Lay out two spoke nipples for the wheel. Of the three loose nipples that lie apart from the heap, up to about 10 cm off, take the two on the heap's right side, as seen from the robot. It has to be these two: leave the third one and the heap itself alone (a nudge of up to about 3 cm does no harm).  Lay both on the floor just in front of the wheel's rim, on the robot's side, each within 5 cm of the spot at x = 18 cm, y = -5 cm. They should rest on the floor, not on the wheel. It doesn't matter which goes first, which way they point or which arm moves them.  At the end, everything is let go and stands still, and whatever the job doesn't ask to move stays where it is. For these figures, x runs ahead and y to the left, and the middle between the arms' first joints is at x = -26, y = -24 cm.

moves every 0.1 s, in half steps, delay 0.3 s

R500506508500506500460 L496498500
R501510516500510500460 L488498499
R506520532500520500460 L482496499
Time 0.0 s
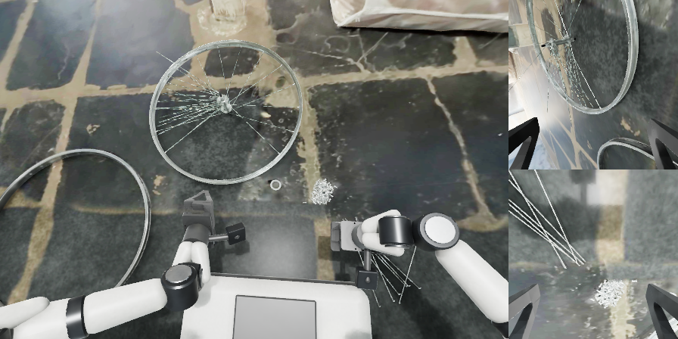C569 R550687266501600500400500508089e602618202 L455674288500562578496578438089e397601218

R504528538500526500468 L480496499
R504532544500532500485e487518519 L478494499
R502532544500536500495e487514521 L478492499
R504526548502538502500 L476490501
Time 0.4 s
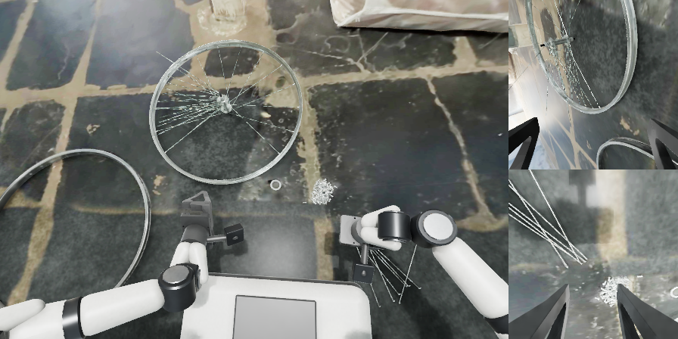C569 R551690270500600500402500518034e600621203 L454674287501562578496578438089e396599217

R500524548502538502500 L474490503
R500528540500538502500 L474490503
R502530538500538500500e483520515 L474490501
R502530534500538500500e485516515 L476488501
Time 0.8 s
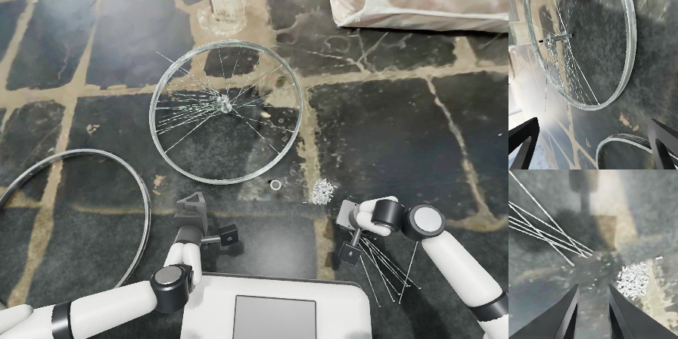C569 R552696279500600500409500542023e597626206 L451673287501563578496578437089e395596215

R500528536502538502500 L474486501
R498522540504538502500 L472486503
R498526538502538502500 L472488501
R502528534500538502500e477518519 L474488501
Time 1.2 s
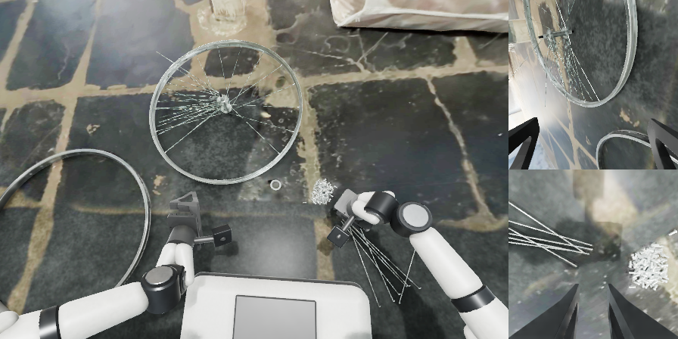C569 R553703286501600499424501566023e593631208 L448672286501563577496577437089e395592213

R504530532498538500500e479514521 L474488501
R502526536500538500500 L474488503
R496522542504538502500 L474488503
R496528538502538502500 L476488501
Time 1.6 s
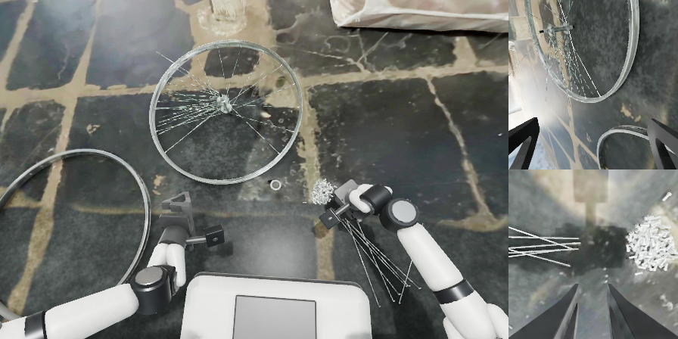C569 R555708293500600499446501584023e588636211 L444671286501563577496577437089e394588211

R500530536502538502500 L476488501
R500530540502538502500e466512532 L476488503
R500528544502538502500e464508538 L480488503
R500530548502538500500 L480490503
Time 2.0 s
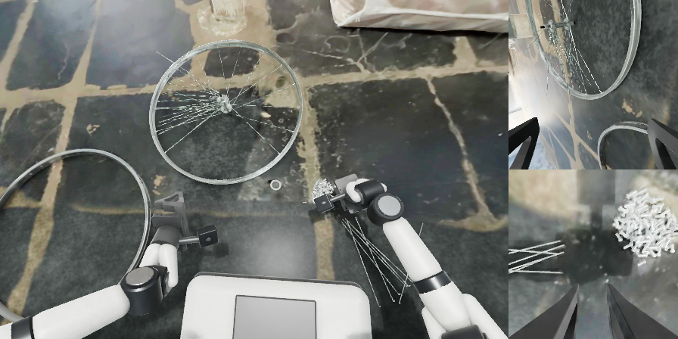C569 R555715299500600499470501595023e582641215 L440669286501563577496577437089e394584209

R494532548504536502500 L482492503
R494518532504522502500 L484494503
R497514528504516500500 L488494503e508486502
R504516532504518500500 L490496503e508488504
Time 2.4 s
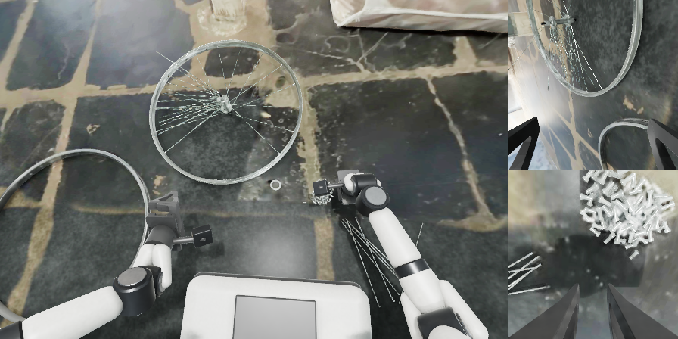C569 R556722306500600498497502600023e574644221 L438668286501563577497577437089e394581207

R502518530502518502500 L495492510
R499512526502514500500 L501488516506500502500
R499508524504508500500 L496496506
R499506520504504500500
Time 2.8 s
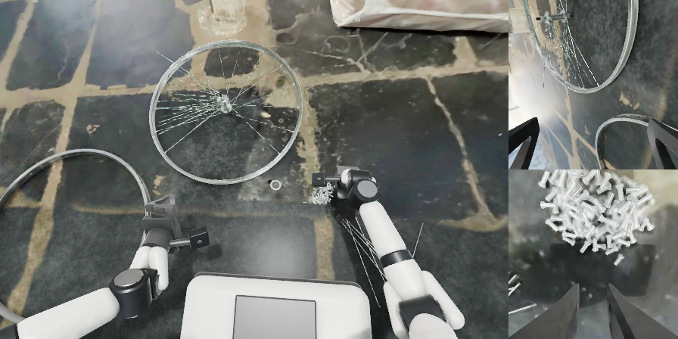C569 R556726310500600498509502600023e568645226 L435669284499565576497576436089e395579207

R503506516 L498502496
R501506514
R499504516
R499504516504502500500
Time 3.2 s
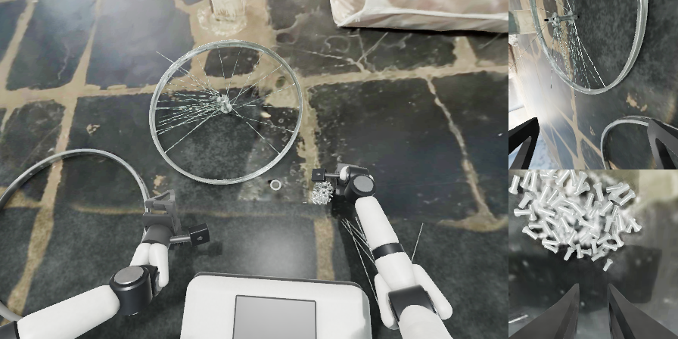C569 R557730314500600498516502599023e563644230 L436667286500562578496578438089e395579207

R499504514
R501502512
R501498510
R501496510
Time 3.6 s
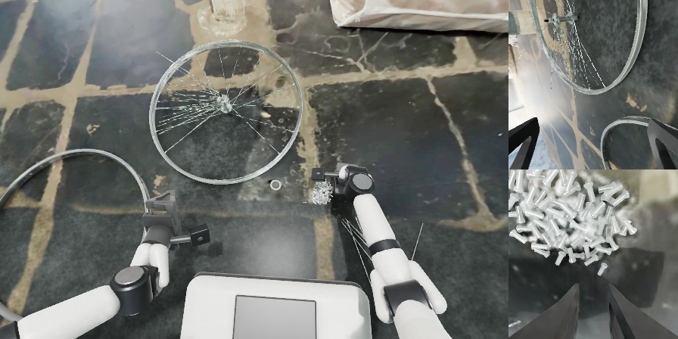C569 R557731315500600498517502599023e561644232 L436667286500562578496578438089e395579207

R500494508
R500496506
R502498504
R502498504
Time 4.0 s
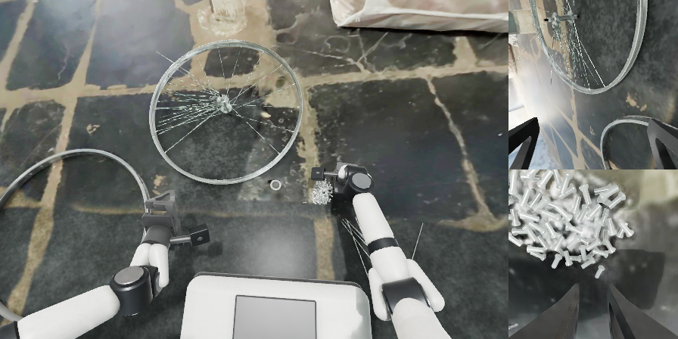C569 R557732315500600499517502598023e560643233 L436667286500562578496578438089e395579207

hold
hold
R502502504
R504506506
